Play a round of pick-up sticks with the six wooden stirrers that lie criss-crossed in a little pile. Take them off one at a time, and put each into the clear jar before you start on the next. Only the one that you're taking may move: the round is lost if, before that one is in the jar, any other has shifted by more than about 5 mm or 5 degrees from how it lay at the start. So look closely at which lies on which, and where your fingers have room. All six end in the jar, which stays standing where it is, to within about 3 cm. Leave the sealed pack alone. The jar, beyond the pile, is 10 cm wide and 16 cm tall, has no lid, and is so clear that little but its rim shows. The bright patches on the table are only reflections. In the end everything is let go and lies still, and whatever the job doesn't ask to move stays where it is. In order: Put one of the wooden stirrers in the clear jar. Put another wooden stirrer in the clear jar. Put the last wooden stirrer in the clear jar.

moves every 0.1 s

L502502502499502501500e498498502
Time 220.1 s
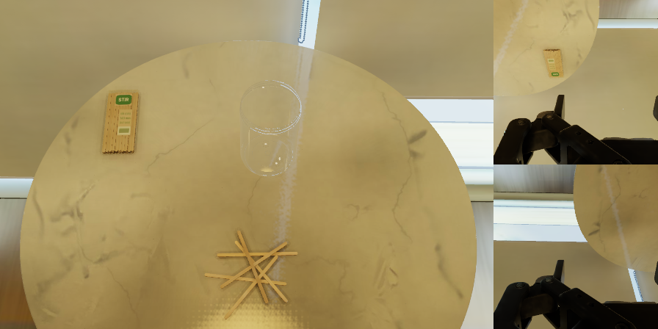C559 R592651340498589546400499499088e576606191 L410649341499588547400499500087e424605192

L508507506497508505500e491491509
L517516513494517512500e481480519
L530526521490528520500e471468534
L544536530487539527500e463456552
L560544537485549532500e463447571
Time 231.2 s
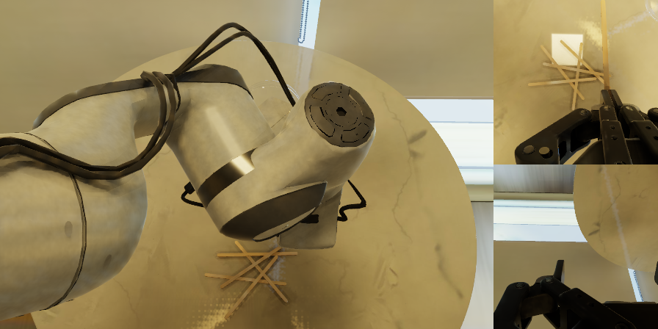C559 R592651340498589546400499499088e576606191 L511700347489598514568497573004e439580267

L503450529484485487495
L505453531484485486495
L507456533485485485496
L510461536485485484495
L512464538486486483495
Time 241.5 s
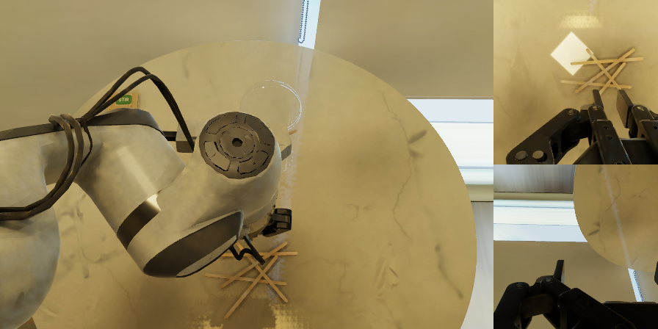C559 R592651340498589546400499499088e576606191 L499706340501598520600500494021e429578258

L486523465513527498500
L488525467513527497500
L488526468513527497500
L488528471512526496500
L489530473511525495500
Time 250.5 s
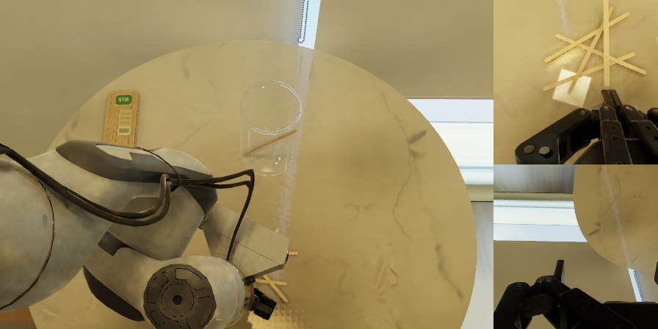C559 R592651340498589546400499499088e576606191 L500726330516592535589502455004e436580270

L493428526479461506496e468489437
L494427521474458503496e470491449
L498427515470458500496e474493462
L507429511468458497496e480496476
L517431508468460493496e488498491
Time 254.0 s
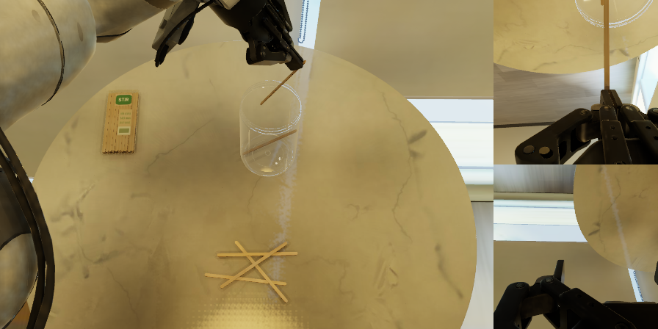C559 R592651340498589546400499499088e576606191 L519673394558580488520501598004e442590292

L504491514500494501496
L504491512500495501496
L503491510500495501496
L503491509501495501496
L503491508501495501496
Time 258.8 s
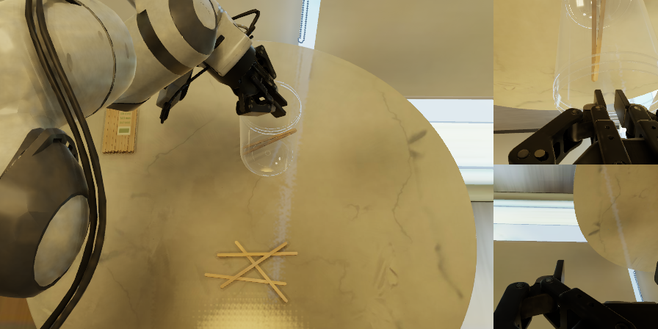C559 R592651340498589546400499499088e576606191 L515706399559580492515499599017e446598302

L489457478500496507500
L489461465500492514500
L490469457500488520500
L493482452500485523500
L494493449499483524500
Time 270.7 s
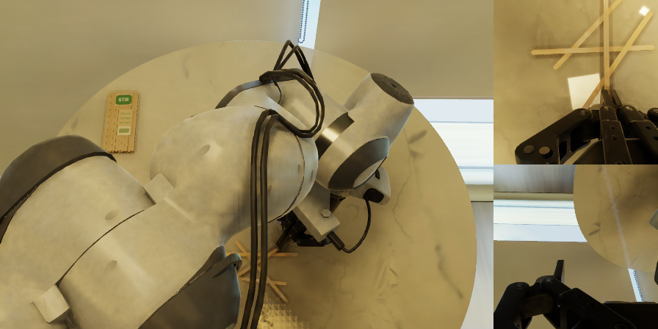C559 R592651340498589546400499499088e576606191 L516740352462589473442500581004e475612296

L499464500
L497453499502504497496
L496445499504509494496
L493444499507514491496
L491445499509517488496
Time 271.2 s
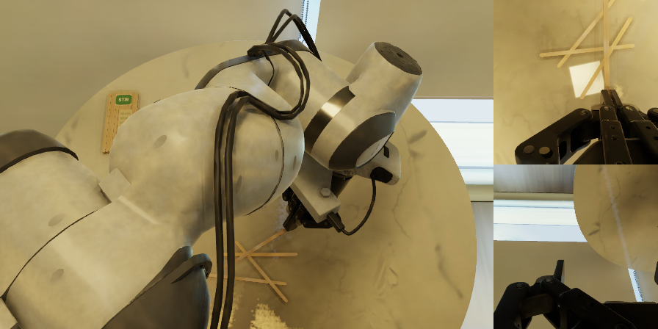C559 R592651340498589546400499499088e576606191 L518724354468592479448502585004e469603291

L491449499510518486496
L491452498510519485496
L491454500509519484496
L491455502508520484496
L491456506507520483496
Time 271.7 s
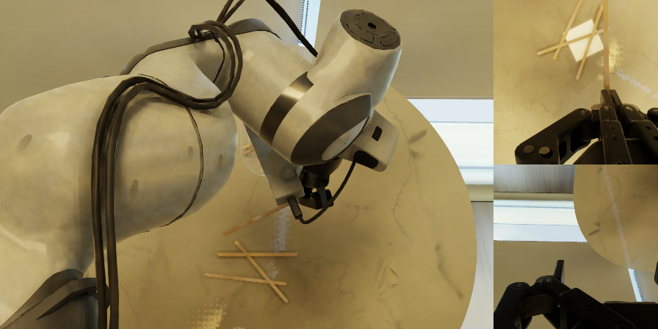C559 R592651340498589546400499499088e576606191 L518705357485599494469501595004e455589281

L491457509506519483496
L494459512505519482496
L497460513503518481496
L499462516502518480496
L500463518501518480496
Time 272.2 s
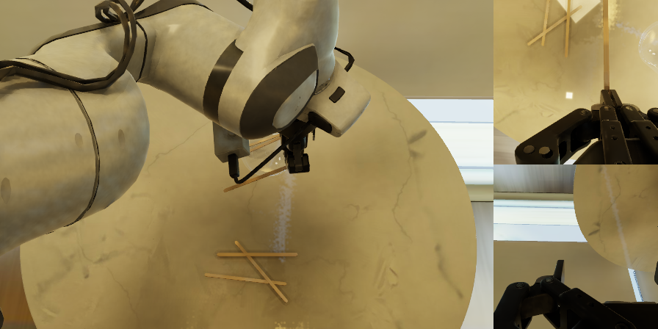C559 R592651340498589546400499499088e576606191 L517689364508600500493501600004e443583274

L500466522501518481496
L501468526500518481496
L503470531499518481496
L504470535498518482496
L505474538496519483496
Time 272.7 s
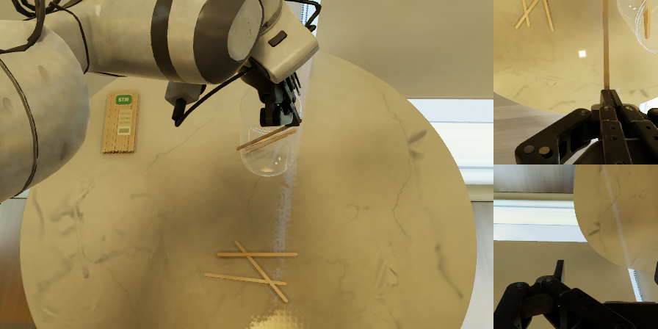C559 R592651340498589546400499499088e576606191 L516676373533594496516499599004e438582275

L506478541495519483496
L508489533495514488496
L509496534495513490496
L510500532494512492496
L511500531494512492496
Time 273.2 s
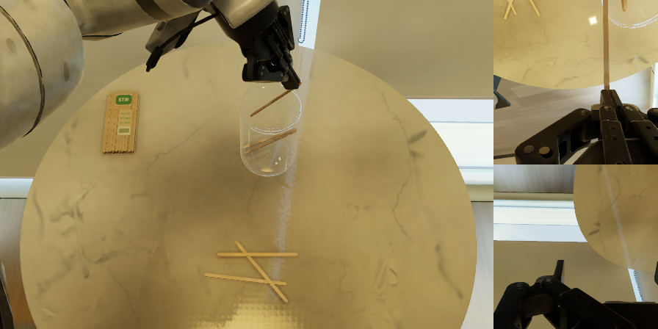C559 R592651340498589546400499499088e576606191 L517669383547587486532498595004e440585283

L508501525495509495496
L507504523496506496496
L507505520496505498496
L507504517496504498496
L506505516496504499496
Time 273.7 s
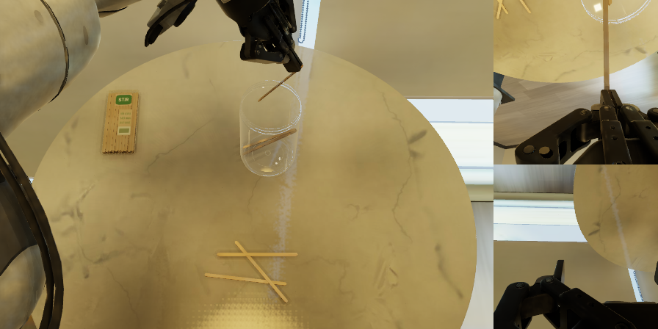C559 R592651340498589546400499499088e576606191 L518669390550584482538498592004e443590291

L505505515496503499496
L505505515496503499496
L505506514496503499496
L504506513497502499496
L504506509497502500496
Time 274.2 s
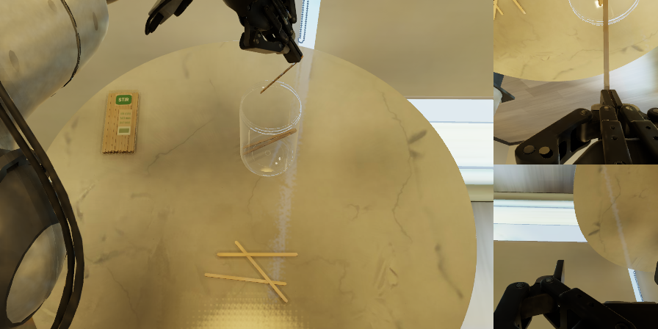C559 R592651340498589546400499499088e576606191 L518669394551583480540498592004e445592295

L504505506497502500496
L505504503497502500496
L504504502497501500496
L504505502497501500496
L504505502497501500496
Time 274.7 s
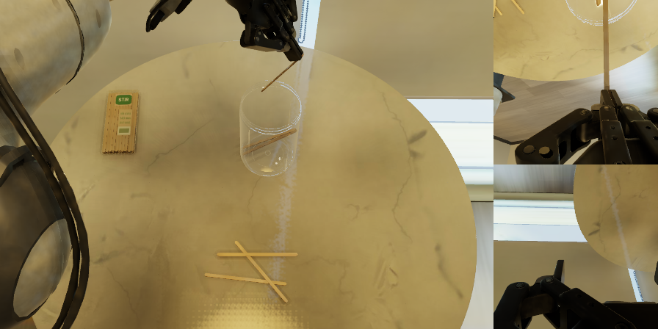C559 R592651340498589546400499499088e576606191 L518669394551583479541498591004e445593296

L503505502497501500496
L502504503
L501502502
hold
hold
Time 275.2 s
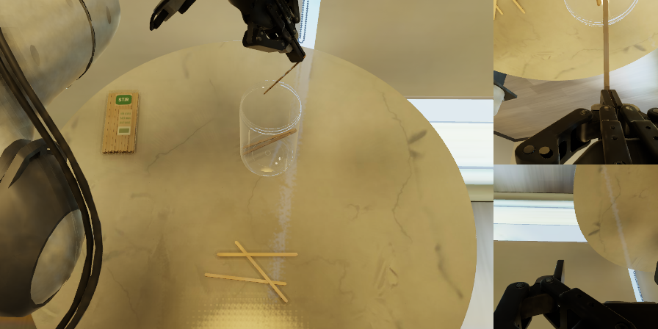C559 R592651340498589546400499499088e576606191 L519671395551583476542500591004e446596299

L500498499
L499498498
L499499498
L499500498
L499500498
L499500498
L499500498
L499500498
L499500498
L499500498
L499500498
L499500498
L499500498
L499499498
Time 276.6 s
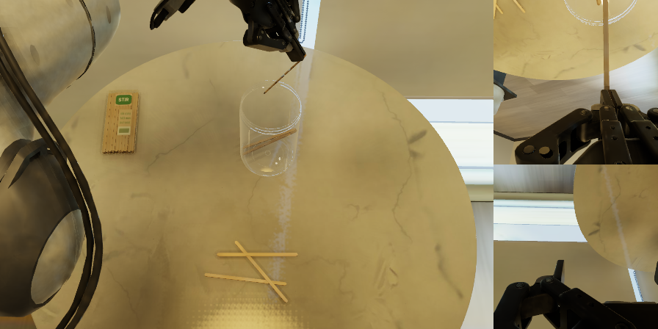C559 R592651340498589546400499499088e576606191 L519670395551583476541500591004e446595299

L499499498
hold
hold
hold
hold
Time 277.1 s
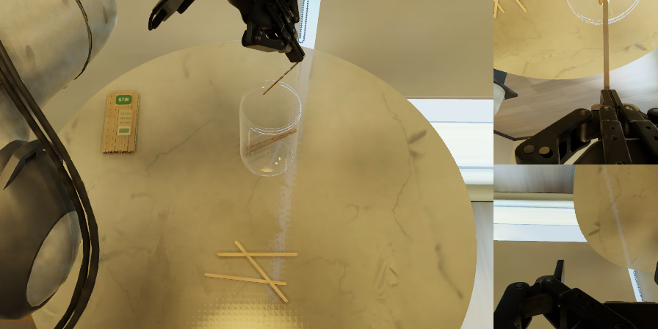C559 R592651340498589546400499499088e576606191 L519670394551582476541501591004e446595298

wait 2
L500512502
L499522502
L497536504
L496546507
L498540508
L498543509
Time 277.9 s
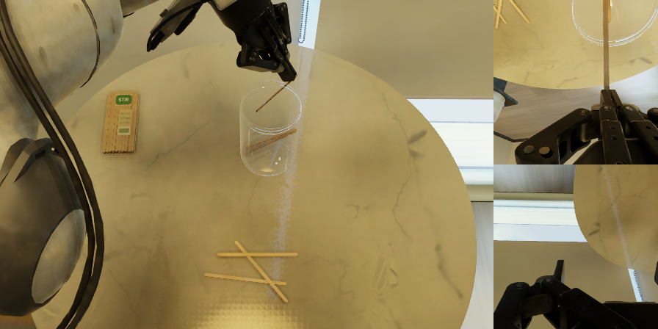C559 R592651340498589546400499499088e576606191 L516681394550583475540503592004e446596299

L497544511503501499496
L496543512503501499496
L496546512503501498496
L496549512502501498496
L498538511502502498496
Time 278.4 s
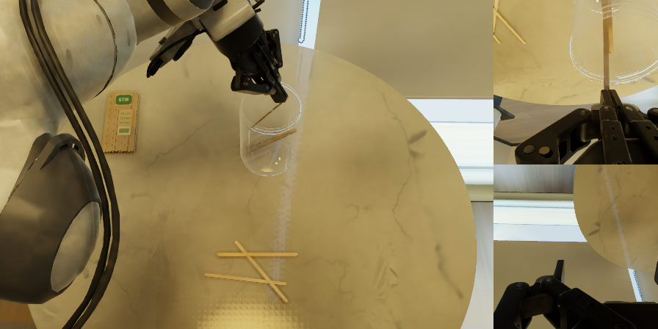C559 R592651340498589546400499499088e576606191 L514696394550583476540503592004e448599302

L500536510502502498496
L502533510503502498496
L504529510503501498496
L504527509503501497496
L505519508503501497514
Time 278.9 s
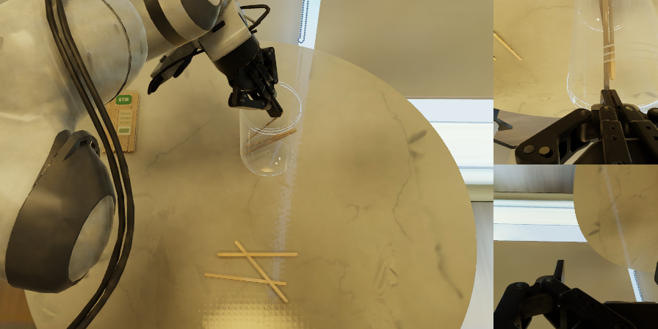C559 R592651340498589546400499499088e576606191 L513706395549583476540503592004e449602305

L505512508503502497511
L504507508502502498510
L504504508502501498500
L504504508502501498500
L504504508502501498500
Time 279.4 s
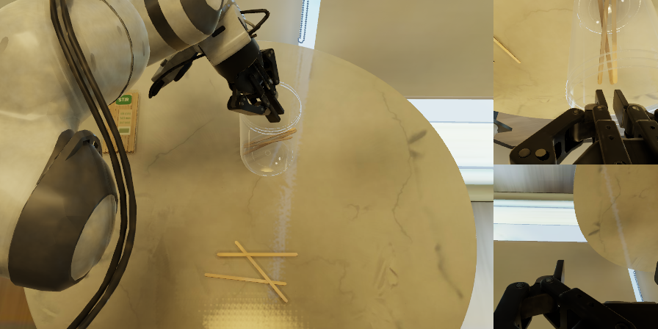C559 R592651340498589546400499499088e576606191 L513707395550583476540502592014e449603306

L504504508502501498500
L503504507
L503503506
L503501504
L499489502
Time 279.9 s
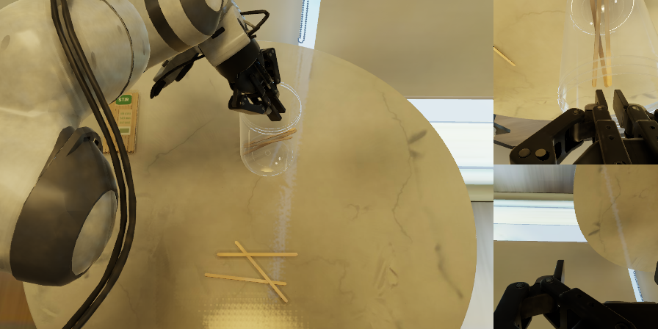C559 R592651340498589546400499499088e576606191 L514708397551583477541500591014e449603307

L496477500
L487464488500499500507
L479454475499497501507
L473459458498495502506
L469468443497492504500
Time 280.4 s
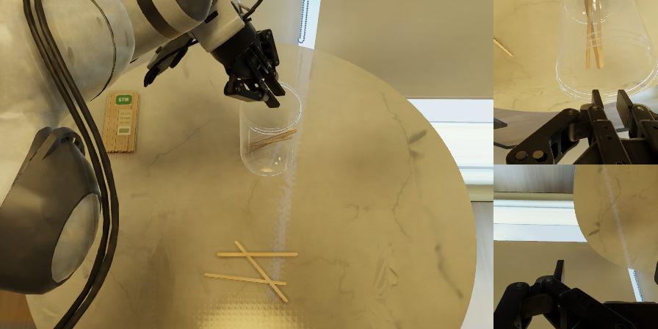C559 R592651340498589546400499499088e576606191 L512699397553582480539497592021e446599303

L466480434497490505500
L470490443498491505500
L472500442499491506500
L474507441499490506500
L474512439499489506500
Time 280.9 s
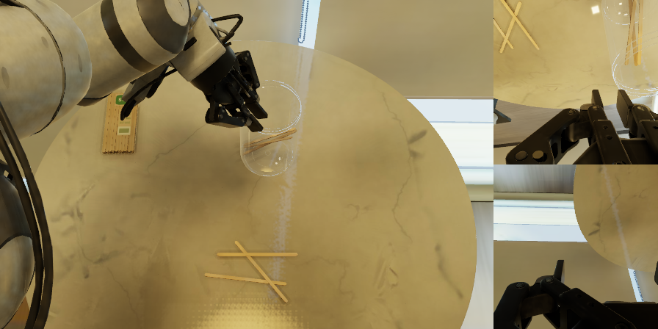C559 R592651340498589546400499499088e576606191 L505697383553584485530498595022e441588290

L478510446499491505500
L479513447499490504500
L480516448499489503500
L481520446499488503500
L484516453499490503500
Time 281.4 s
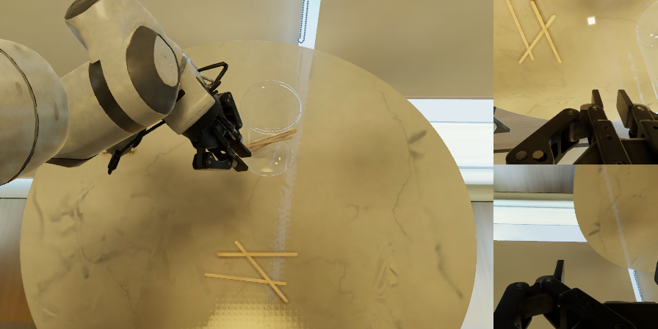C559 R592651340498589546400499499088e576606191 L499704369551586490521499598022e437584280

L486520454499489503500
L487523456499489502500
L487528455499488502500
L489523460499491502500
L489527463500491502500
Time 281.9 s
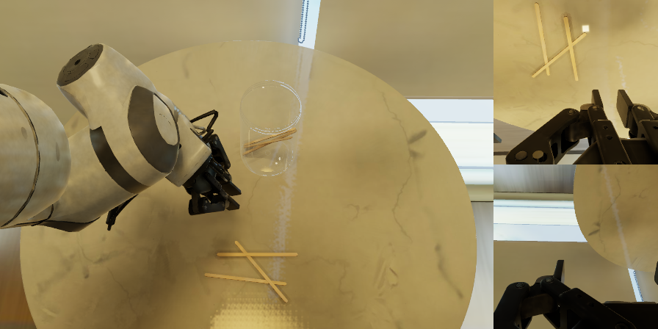C559 R592651340498589546400499499088e576606191 L496715359549587495509500600022e436582277

L490530467500491502500
L490536468500491502500
L491530472500493503500
L492532478500496503500
L494530484500498502500
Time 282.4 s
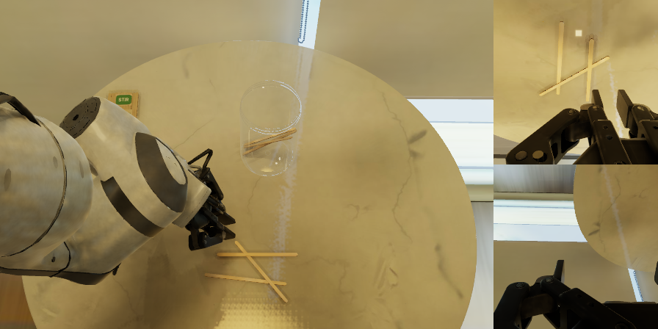C559 R592651340498589546400499499088e576606191 L494725352548588500499500600022e439583278

L495529487
L495528489
L496522491
L498518493
L499514496
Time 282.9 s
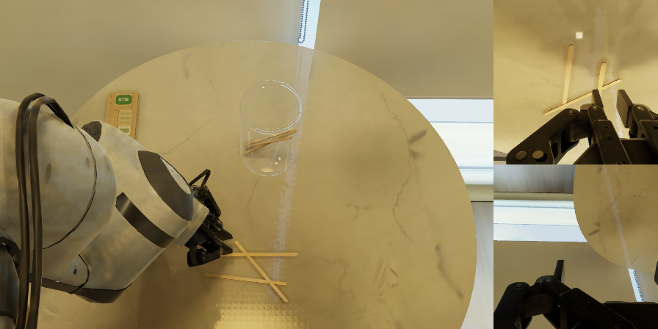C559 R592651340498589546400499499088e576606191 L493734349548588500499501600022e443585282

L499512497
L499512498
L499512498
L499512498
L499509498
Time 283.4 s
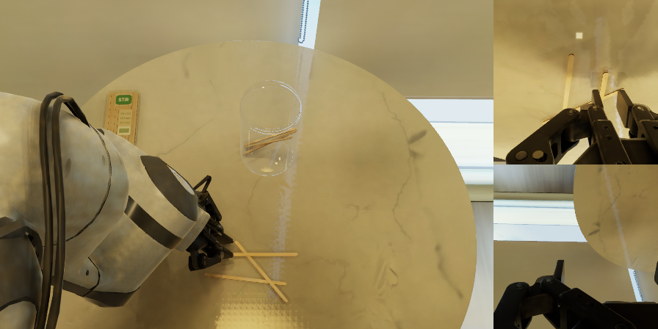C559 R592651340498589546400499499088e576606191 L493738349548588500499501600022e445587285

L499506498
L498503498
L498502498
L498501497
L499500497
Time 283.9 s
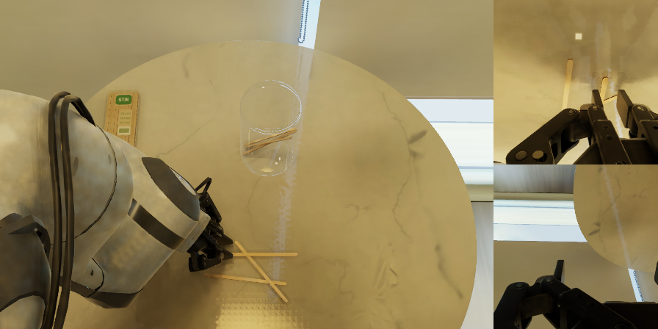C559 R592651340498589546400499499088e576606191 L493739349548588500499500600022e446588286

L499500497
L499500497
L499500497
L499500497
L498500497
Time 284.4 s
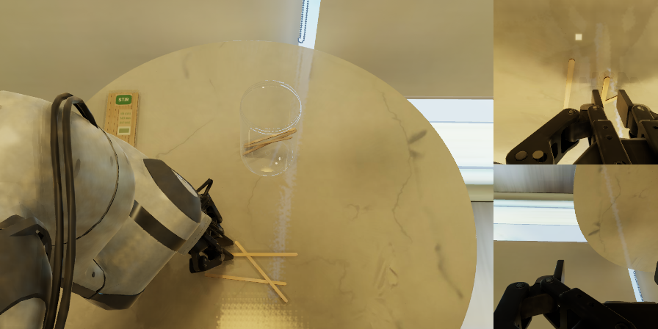C559 R592651340498589546400499499088e576606191 L493739348547588500499500600022e446588286

L498500498
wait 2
L500498501
L500498501
L500498501
L500498501
L500498500
L501498500
L501498500
L501498500
hold
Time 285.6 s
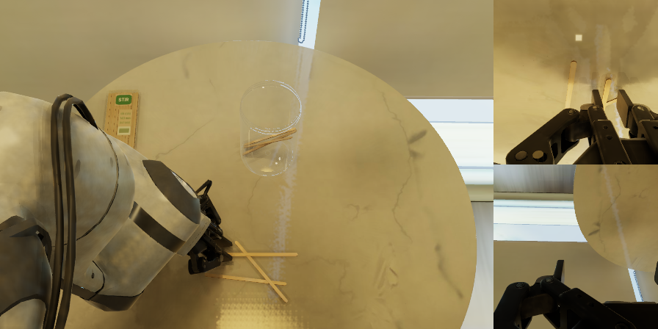C559 R592651340498589546400499499088e576606191 L493739348547588500499500600022e446588286

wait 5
L500502499
L500504500
L500504500
L500504500
L500504500
L500504500
L500504500
L500504500
L501504500
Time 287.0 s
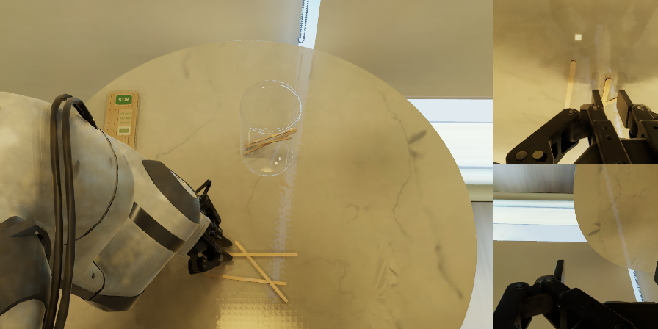C559 R592651340498589546400499499088e576606191 L492739348547588501498500600022e446588286

L501505501
L501504502
L502504503
L503503504
L503503504
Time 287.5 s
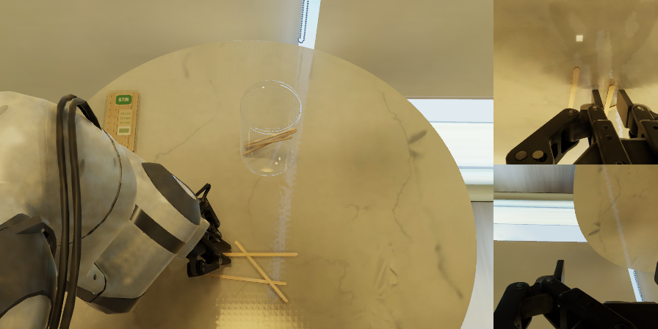C559 R592651340498589546400499499088e576606191 L492741347547588500499501600022e446588286

L504503505
L504503505
L504503505
L503504504
L503503504
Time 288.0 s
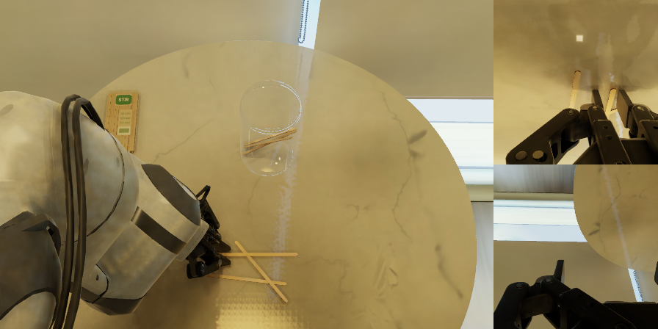C559 R592651340498589546400499499088e576606191 L492742347547588500499501600022e447589287

L503502504
L503501505
L503501504
L503501504
L502501503
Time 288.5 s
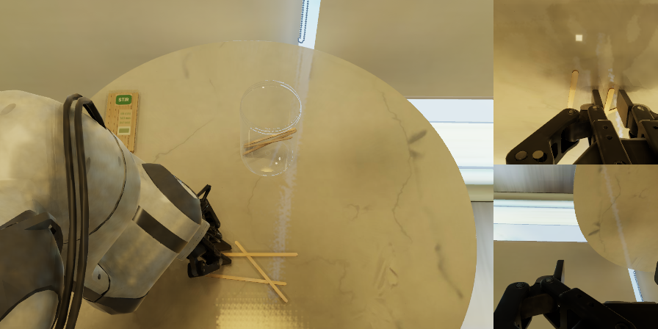C559 R592651340498589546400499499088e576606191 L492742348547588500499500600022e447589287

L502501502
L501501501
hold
hold
hold
L500501500500499500478
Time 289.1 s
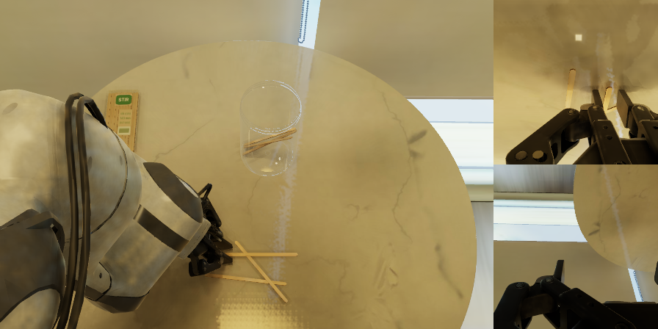C559 R592651340498589546400499499088e576606191 L493742348547588501499500600020e447589288

L500501500500499500478
L500501500500499500481
L499501500500500501491
L498501500
L498501500
L498501500
L498501500
L498501500
L498501500
L498501500
L498494500
L498487500
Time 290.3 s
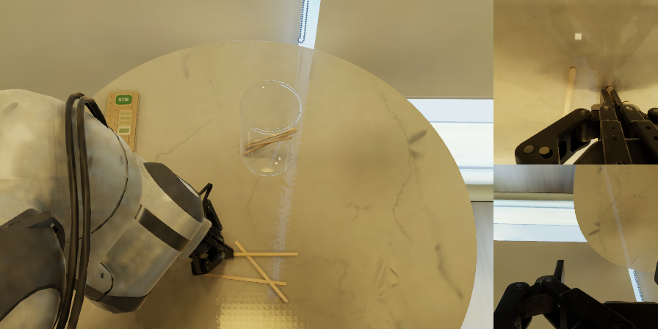C559 R592651340498589546400499499088e576606191 L493742348548588501498500600004e447589287

L498473499
L498459499
L498442499500495502496
L497429497500491503496
L495430494500484506496
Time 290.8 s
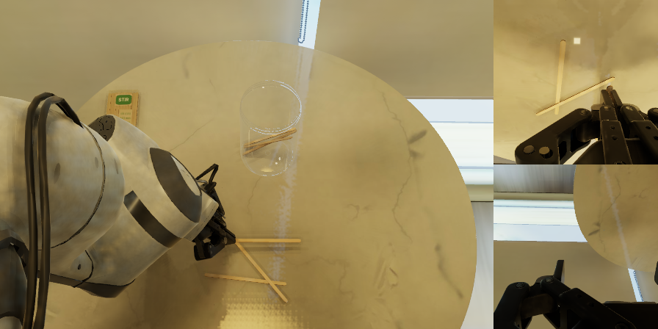C559 R592651340498589546400499499088e576606191 L494731352544590502495500600004e443585281

L494436490499479508496
L495446487498476510496
L496453486498475510496
L497457488497474510496
L497458490497474510496
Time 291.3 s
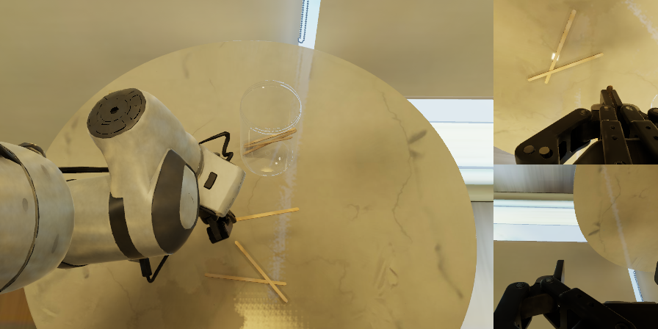C559 R592651340498589546400499499088e576606191 L494715352530595510469500595004e434580268

L495459493496473510496
L493459493494473510496
L493459495492473510496
L494458499492473511496
L495458503492473511496
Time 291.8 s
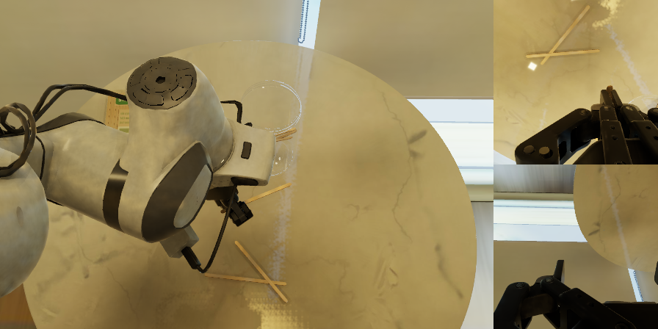C559 R592651340498589546400499499088e576606191 L495703352515598510442501581004e431578261

L496459505491473511496
L497461507491473510496
L497462509490473510496
L498464511490473510496
L500467514489473510496
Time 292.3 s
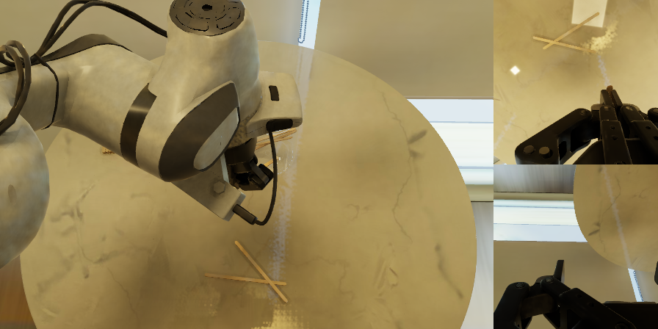C559 R592651340498589546400499499088e576606191 L496690354504600501419503559004e432579262

L502469516489473510496
L503470518488473510496
L505471521488474509496
L505471522487474508496
L507472524487474507496
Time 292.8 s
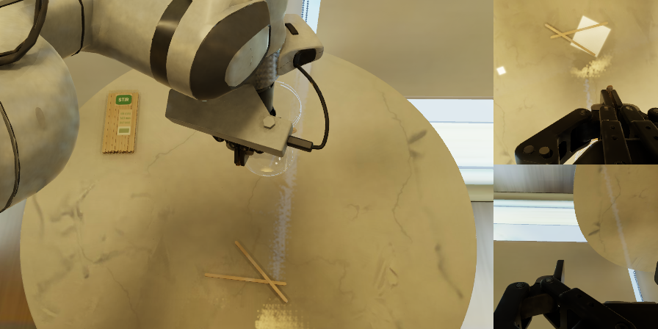C559 R592651340498589546400499499088e576606191 L499681360498599487405502532004e436581272

L508473524486473506496
L511474524486473505496
L512475525485473504496
L513476526485473502496
L514477527485473502496
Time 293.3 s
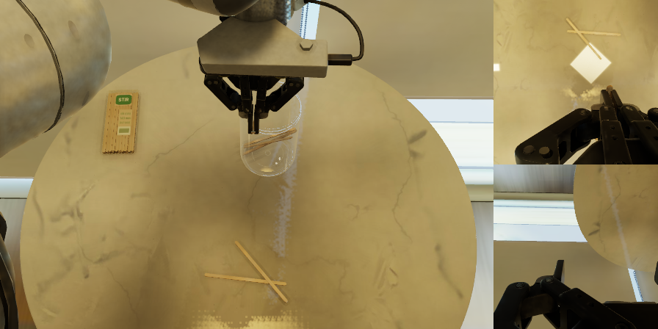C559 R592651340498589546400499499088e576606191 L503675368502596471400502501004e442587287

L514479528486473501496
L514480529486473500496
L515483529486474500496
L515484529486474499496
L515487528487476499496
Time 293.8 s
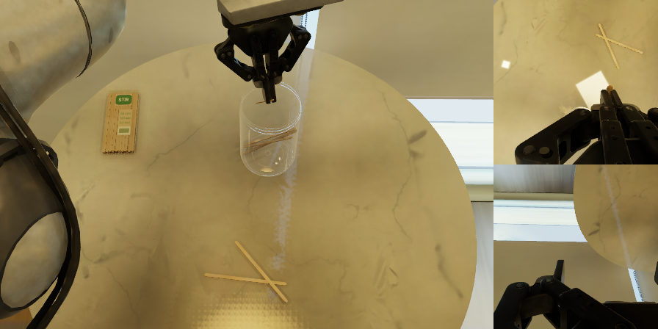C559 R592651340498589546400499499088e576606191 L509672379516590459405503470004e445597301

L514489526488478499496
L511490520490483500496
L509491516493488500496
L508491512495492501496
L507490509496494502496
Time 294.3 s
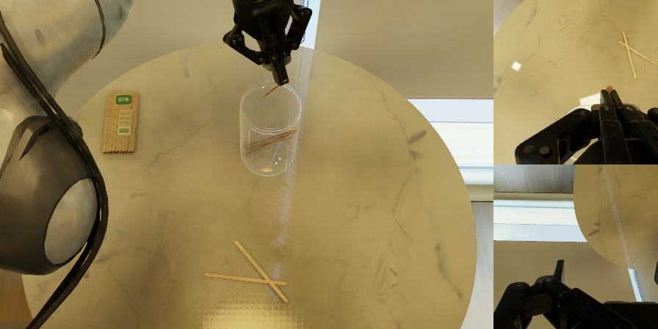C559 R592651340498589546400499499088e576606191 L513673387526585455412503453004e446605310

L505489507497495502496
L504489506497495502496
L503490505497496502496
L503490505497496502496
L502490503497497502496
